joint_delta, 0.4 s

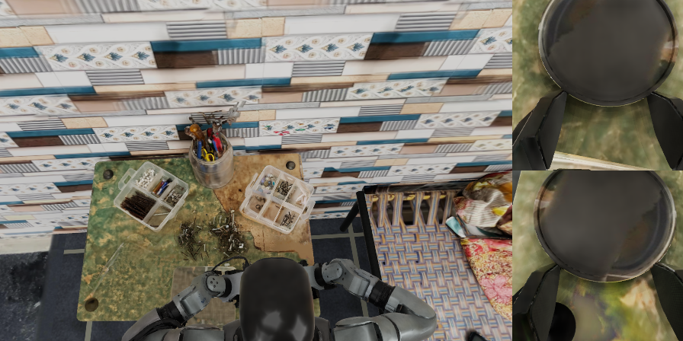R joints -29 -58 48 -24 13 19 44, 160 -56 13, -4 67 -74, 100 8 2, 64. L joints -16 56 -37 -40 -13 45 -39, 150 45 11, 5 -65 -76, -99 -10 2, 60. Camera -38 52 1095, 45 -2 -89, -3 -100 1

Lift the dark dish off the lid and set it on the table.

R511484494515504468511499 L517512511501500472495501
